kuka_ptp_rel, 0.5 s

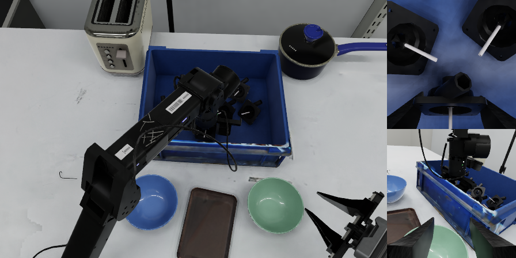R joints -21 18 27 -33 -67 -35, 181 -203 175, 65 74 -17, 76 -63 17, 39. L joints -35 136 128 -72 -4 -29, 405 9 42, 15 -5 -99, -14 -99 3, 54. Camera 41 32 776, 44 1 -90, 3 -100 0

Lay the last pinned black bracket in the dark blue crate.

R: GRIP(40.4)
L: PTP_REL {A1 -0.10, A2 -0.40, A3 -0.76, A4 0.51, A5 -0.19, A6 -0.40}
L: GRIP(12.7)
